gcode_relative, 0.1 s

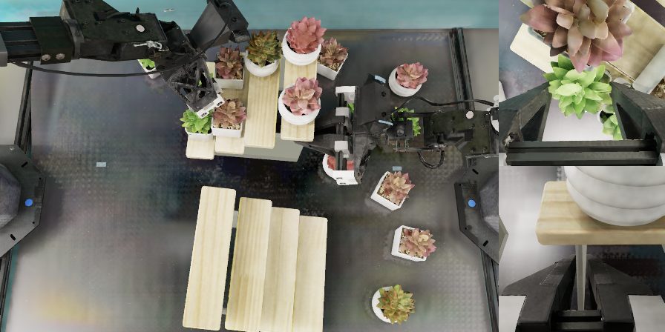R 97 -77 125, 7 92 -38, 100 -7 1, 7. L 195 92 108, 15 -24 -96, -85 -53 0, 51. Camera -166 21 811, 29 -2 -96, 1 -100 2

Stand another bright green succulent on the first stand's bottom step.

T1 G91 G1 X0.0 Y0.0 Z0.0 A0.0 B0.0 C0.0 S0.0
T2 G91 G1 X0.2 Y0.0 Z0.3 A0.0 B0.0 C0.0 S57.2
